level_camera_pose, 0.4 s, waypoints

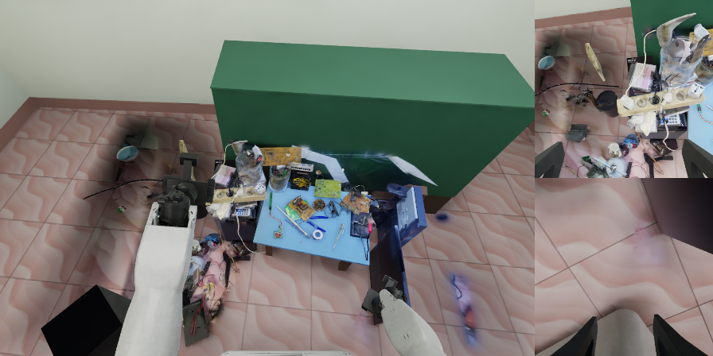R 376 1057 158, 5 99 9, 84 0 -55, 43. L -223 648 433, -7 62 78, 99 16 -4, 89. Base. Camera 1149, -1 82 57, 100 1 0
R594764290505599509584500445043 L444662358493562578599516496089 B500500500

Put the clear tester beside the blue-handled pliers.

B520502503
